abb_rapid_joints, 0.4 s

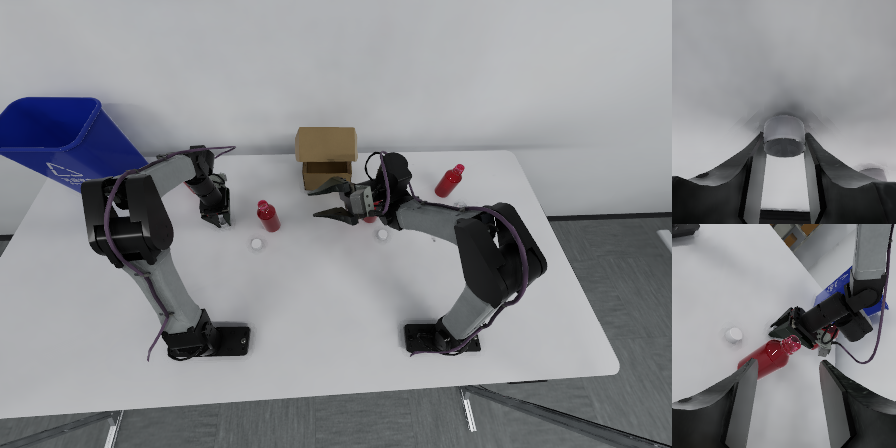R joints 27 108 59 53 -83 -41, 302 30 220, -35 94 1, 67 24 70, 51. L joints 6 123 88 -56 0 -4, 357 347 15, -2 0 -100, 19 -98 0, 30. Camera -1 1 728, 44 -3 -90, -1 -100 3
T_ROB_R: MoveAbsJ [27.0,107.5,58.5,52.6,-83.4,-41.2], vmax, fine, tool0;
T_ROB_R: g_MoveTo 50.9;
T_ROB_L: MoveAbsJ [6.3,123.5,87.8,-55.6,0.1,-4.2], vmax, fine, tool0;
T_ROB_L: g_MoveTo 29.9;

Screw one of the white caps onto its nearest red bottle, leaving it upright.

T_ROB_R: g_MoveTo 50.1;
T_ROB_L: MoveAbsJ [5.6,111.0,82.5,-59.1,6.4,-4.2], vmax, fine, tool0;
T_ROB_L: g_MoveTo 23.7;
